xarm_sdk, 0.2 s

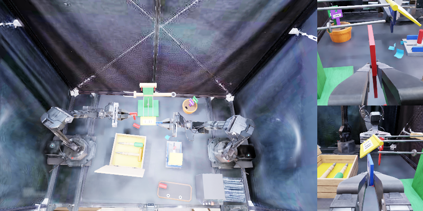R 147 -42 160, 8 99 -11, 100 -8 1, 4. L 198 142 160, 3 -100 -8, -100 -3 0, 4. Camera -228 18 1229, 42 -4 -91, 1 -100 5
right.set_servo_cartesian([146.6, -42.3, 160.5, 174.6, -83.9, 91.0])
right.set_gripper_position(59)
left.set_servo_cartesian([198.0, 142.0, 160.3, 176.7, -85.2, -85.2])
left.set_gripper_position(59)

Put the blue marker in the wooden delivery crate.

right.set_servo_cartesian([103.8, -54.3, 169.2, 187.4, -76.2, 76.8])
right.set_gripper_position(0)
left.set_servo_cartesian([198.1, 142.0, 160.4, 177.6, -85.2, -86.1])
left.set_gripper_position(0)
